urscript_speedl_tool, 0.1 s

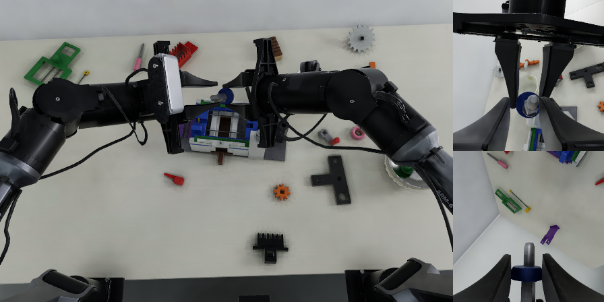R 0 503 318, -69 61 38, 4 55 -83, 26. L -38 472 301, 84 42 35, 10 51 -86, 25. Camera 830, -2 92 40, 100 2 0

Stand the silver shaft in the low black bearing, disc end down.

speedl(in_tool([0.000, 0.000, 0.000, 0.00, 0.00, 0.00]), a=5) # right
rq_move(255) # right
speedl(in_tool([0.001, 0.004, 0.027, 0.00, 0.00, 0.00]), a=5) # left
rq_move(194) # left
